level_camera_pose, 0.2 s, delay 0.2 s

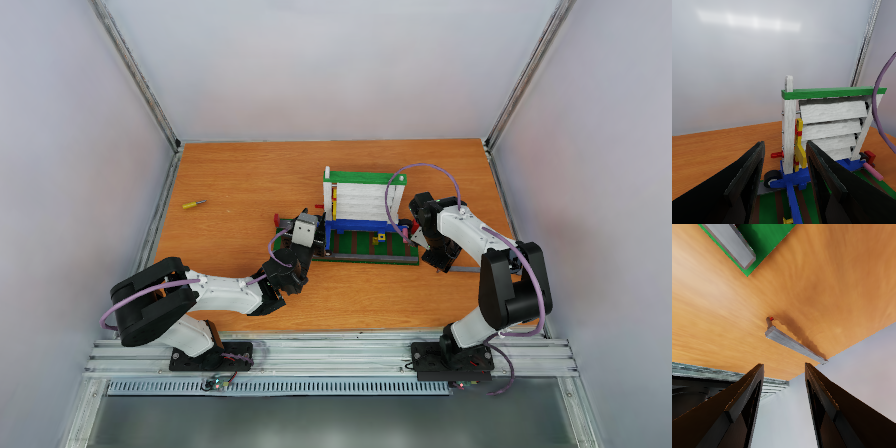R 307 860 403, 43 90 -3, 59 -26 76, 42. L -53 718 460, 27 -4 96, 96 2 -26, 43. Camera 944, 0 85 52, 100 0 0
R577715351543590497559474576042 L487679365527496596596502474043

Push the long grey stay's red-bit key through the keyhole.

R575716352549587499524488596040
